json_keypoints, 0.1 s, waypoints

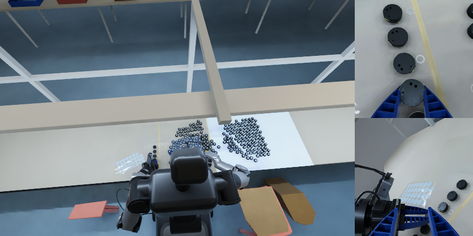R 297 56 154, 29 95 -9, 66 -26 -70, 36. L 281 205 27, 62 -24 -75, -21 -97 13, 25. Camera -95 21 1420, 49 -3 -87, -8 -100 -1
{"right": {"points": [262.6, -58.2, 164.1, 278.5, 63.6, 173.6, 315.7, 48.9, 134.1]}, "left": {"points": [206.4, 232.8, 116.9, 276.4, 182.9, 30.3, 285.6, 226.2, 24.3]}}

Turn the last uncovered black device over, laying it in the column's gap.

{"right": {"points": [260.2, -60.4, 164.9, 274.8, 61.7, 175.5, 313.3, 46.8, 134.6]}, "left": {"points": [204.8, 230.0, 111.5, 277.8, 189.0, 23.8, 286.2, 221.8, 22.0]}}
